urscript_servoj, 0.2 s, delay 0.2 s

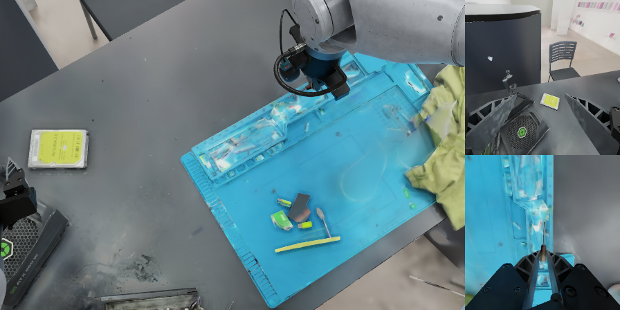R joints 5 -41 -38 -76 25 18 56, 446 -316 42, 0 -1 -100, 100 1 0, 9. L joints 75 -35 -77 -134 -103 49 61, 458 193 274, 80 -13 -58, -15 -99 2, 83. Camera 137 16 958, 27 -15 -95, -49 -87 0
servoj([0.0861, -0.7146, -0.6690, -1.3283, 0.4381, 0.3152, 0.9710]) # right
rq_move(228) # right
servoj([1.3119, -0.6033, -1.3442, -2.3469, -1.7925, 0.8481, 1.0635]) # left
rq_move(0) # left

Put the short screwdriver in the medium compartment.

servoj([0.0315, -0.7373, -0.6654, -1.2917, 0.4460, 0.3005, 0.9317]) # right
rq_move(255) # right
rq_move(2) # left
